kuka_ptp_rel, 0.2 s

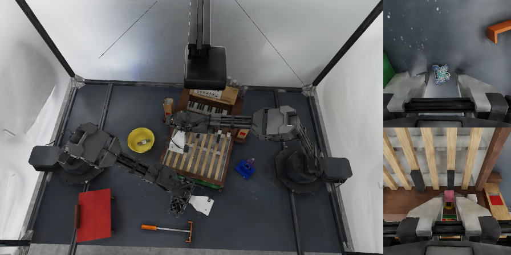R joints -11 36 -21 -22 75 -81, 161 24 99, 33 -8 -94, 21 98 0, 14. L joints -18 31 2 3 56 4, -136 35 12, 0 0 -100, -92 39 0, 44. Camera -283 6 998, 43 0 -90, 4 -100 2

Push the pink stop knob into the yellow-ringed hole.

R: PTP_REL {A1 0.13, A2 -0.21, A3 0.30, A4 0.13, A5 -0.21, A6 0.06}
R: GRIP(0.0)
L: GRIP(44.9)
